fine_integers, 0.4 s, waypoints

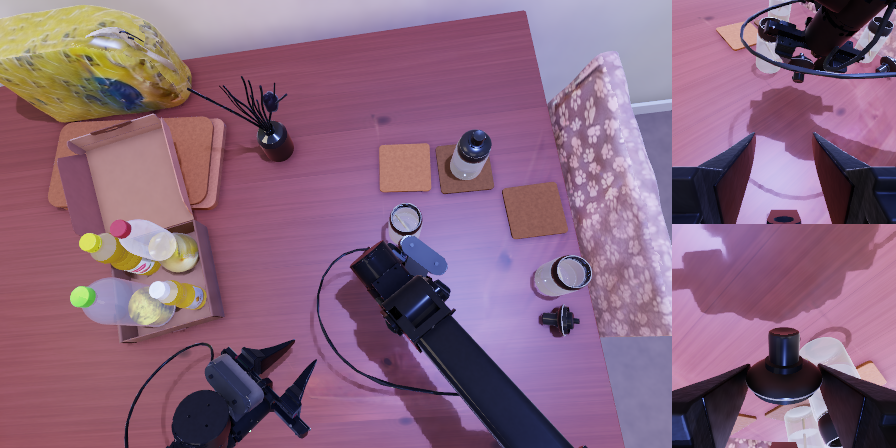R 414 -44 70, 39 -11 -91, 61 78 17, 55. L 268 132 175, 62 -59 -52, -61 -78 16, 46. Camera 298 -5 851, 25 12 -96, 1 -99 -12
41365,-4374,6971,9303,25587,478,5500,26828,13197,17487,23067,-6830,12054,4553

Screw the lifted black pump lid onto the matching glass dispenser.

37195,-5968,12024,11250,23299,6735,1386,28046,5339,17136,19020,-5237,12642,4438
